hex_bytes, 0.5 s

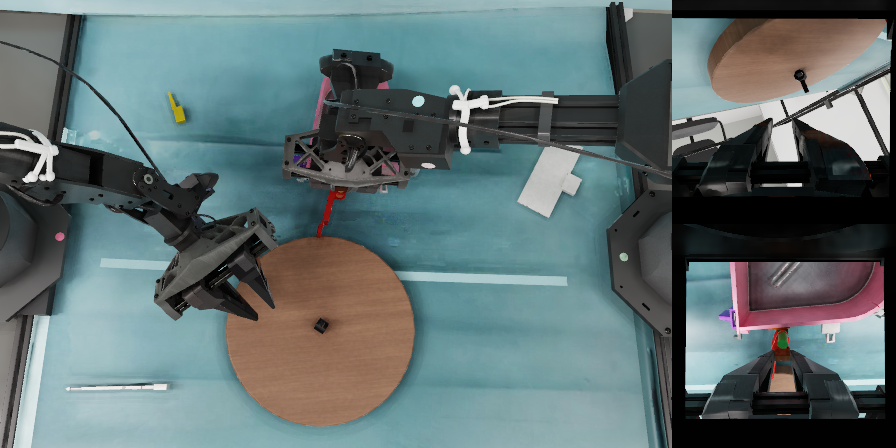R 39 748 270, -1 100 4, 100 2 -7, 17. L -62 721 103, 60 64 -49, 79 -34 51, 22. Camera 815, 4 96 27, 100 -4 0

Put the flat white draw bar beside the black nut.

800800800800800800FFF7B07416EB863764C69AE3
